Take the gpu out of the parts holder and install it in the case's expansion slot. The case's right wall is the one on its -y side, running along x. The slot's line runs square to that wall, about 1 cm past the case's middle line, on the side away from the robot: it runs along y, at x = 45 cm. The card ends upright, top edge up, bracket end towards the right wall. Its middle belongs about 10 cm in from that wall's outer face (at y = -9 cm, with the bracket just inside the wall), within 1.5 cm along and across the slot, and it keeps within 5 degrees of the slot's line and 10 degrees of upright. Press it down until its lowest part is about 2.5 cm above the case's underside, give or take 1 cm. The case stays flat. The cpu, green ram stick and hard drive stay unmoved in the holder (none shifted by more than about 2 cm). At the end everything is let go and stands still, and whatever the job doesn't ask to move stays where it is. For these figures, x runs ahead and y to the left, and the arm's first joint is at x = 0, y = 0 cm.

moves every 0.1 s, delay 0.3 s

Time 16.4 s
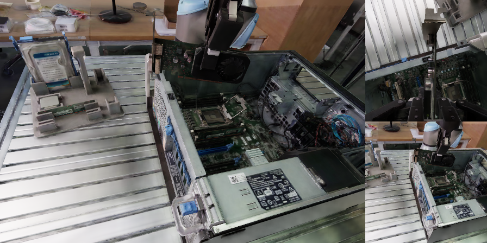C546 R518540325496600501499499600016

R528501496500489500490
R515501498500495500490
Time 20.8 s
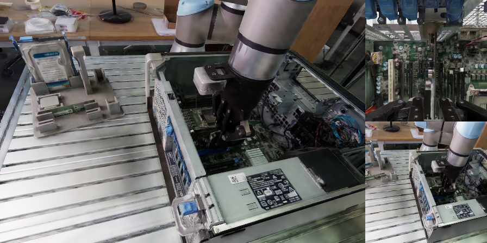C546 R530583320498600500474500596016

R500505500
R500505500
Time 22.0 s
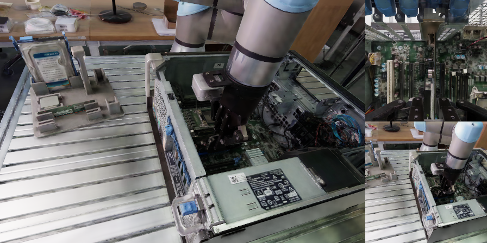C546 R530586319498600499474500596016

R500502502
R500502502
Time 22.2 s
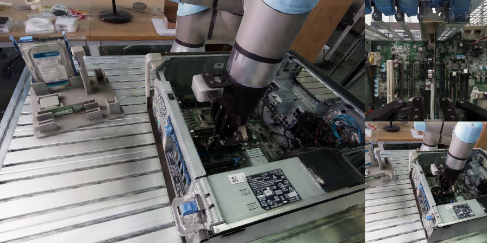C546 R530586319498600499474500596016

R500502502
R500502502
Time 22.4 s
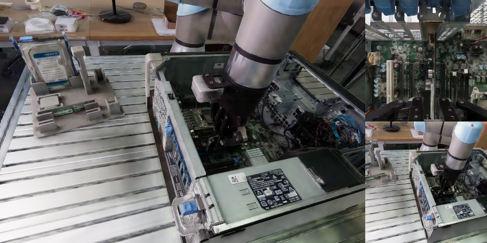C546 R530586319498600499474500596016

R500502501
R500502501
R500502501
R500502501
R500502501
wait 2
R500501501501499500523
R500500501501499500523
R500499501501499500527
R500499501501500500527
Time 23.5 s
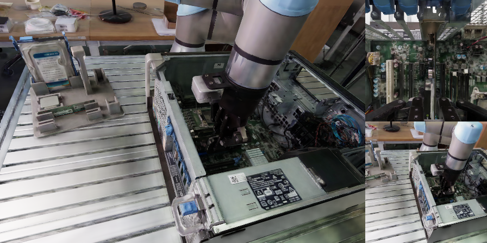C546 R530586319498600499474500596016

R500493501500500500540
R501487500500500500534
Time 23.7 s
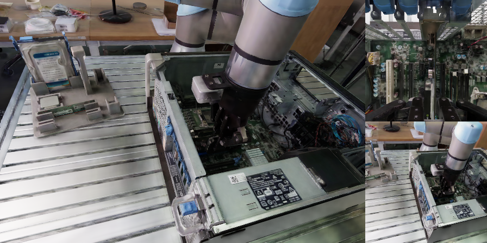C546 R530586320498600500473500596018

R502481500500500500528
R502477500500500500526
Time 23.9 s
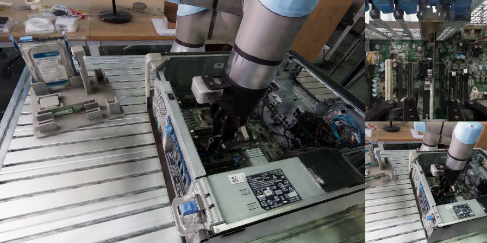C546 R530586320498600500473499596041

R503475500500500500516
R503474501
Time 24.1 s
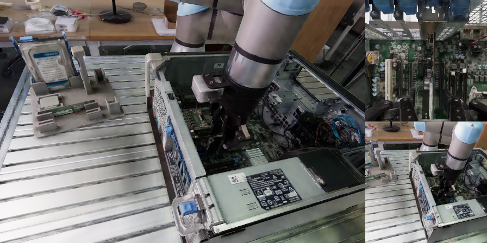C546 R530585320498600500473499596053

R503474501
R503474501
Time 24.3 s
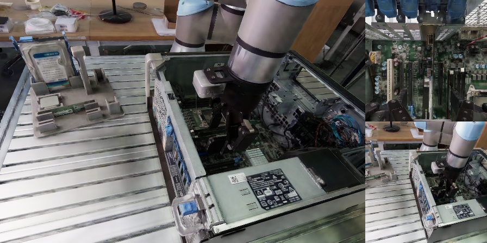C546 R531583320498600501473499596068

R502480500
R502480500499500500518
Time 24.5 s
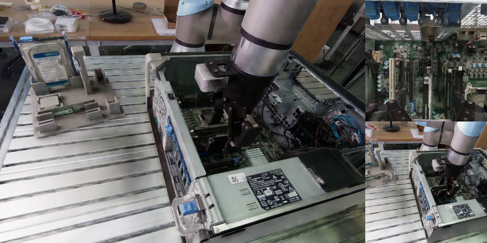C546 R531580320498600501473499596069

R502479500499500500518
R503477500499500500518
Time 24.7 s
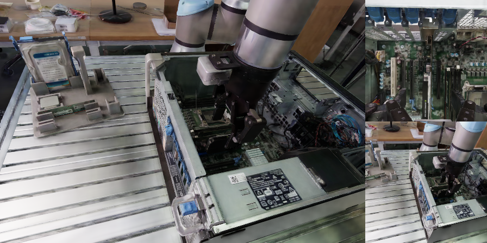C546 R531577320498600501473499596069

R503476500500500500518
R503475500500500500508
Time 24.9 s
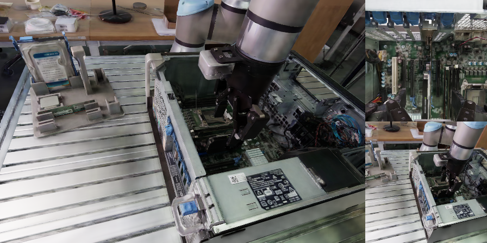C546 R531574320498600500473499596069

R503474500
R503474500
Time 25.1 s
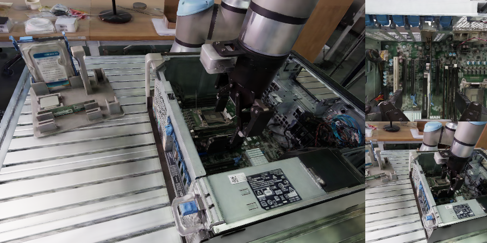C546 R532572320498600500473499596083

R503474501
R502478501
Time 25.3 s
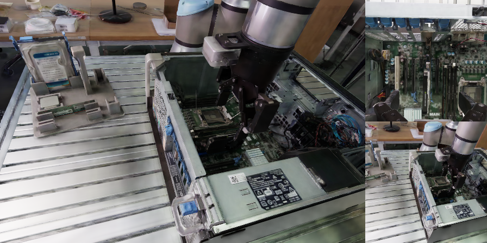C546 R532569320498600500473499596087

R502484500
R501490500
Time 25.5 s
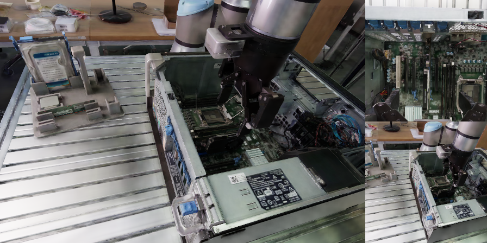C546 R532566320498600500473499596087

R501494500
R501497500
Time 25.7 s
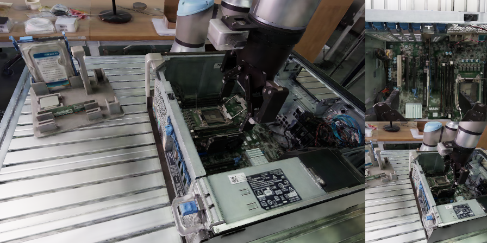C546 R532563321498600500473499596087

R501498500
hold
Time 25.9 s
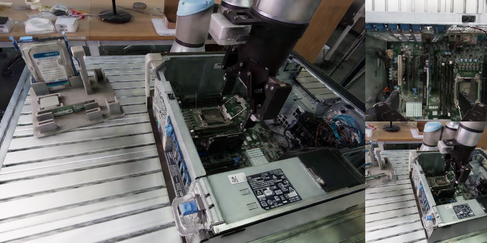C546 R532562321498600500473499596087

hold
hold
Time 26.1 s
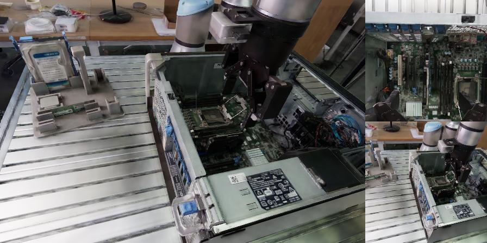C546 R533562321498600500473499596087

hold
hold
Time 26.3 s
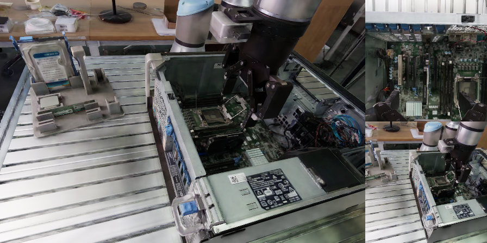C546 R533562321498600500473499596087

hold
hold
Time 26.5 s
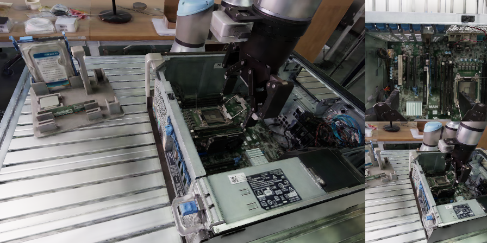C546 R533562321498600500473499596087

hold
hold
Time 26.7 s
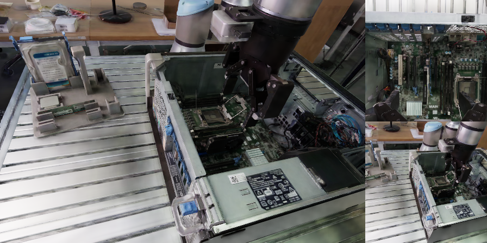C546 R533562321498600500473499596087

hold
hold
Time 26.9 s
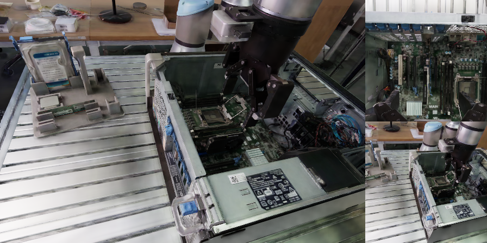C546 R533562321498600500473499596087

hold
hold
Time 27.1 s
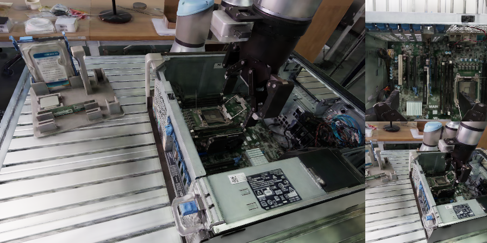C546 R533562321498600500473499596087

done
